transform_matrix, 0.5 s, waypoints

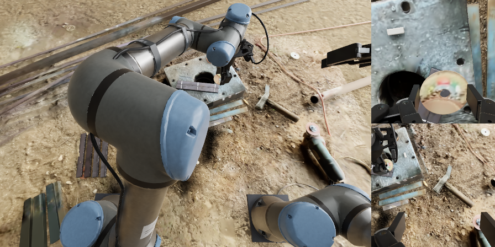R 375 -355 478, 46 1 -89, 3 -100 1, 88. L 582 -135 149, -1 0 -100, -98 -22 1, 58. Camera 76 25 813, 38 0 -92, 1 -100 0
right matrix: 0.887 0.026 0.461 0.375 0.026 -1.000 0.007 -0.355 0.461 0.006 -0.887 0.478; gripper: 0.088
left matrix: 0.218 -0.976 -0.013 0.582 -0.976 -0.218 -0.003 -0.135 0.000 0.014 -1.000 0.149; gripper: 0.058

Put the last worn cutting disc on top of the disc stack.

left matrix: 0.218 -0.976 0.000 0.735 -0.976 -0.218 0.002 -0.119 -0.002 0.000 -1.000 0.132; gripper: 0.049
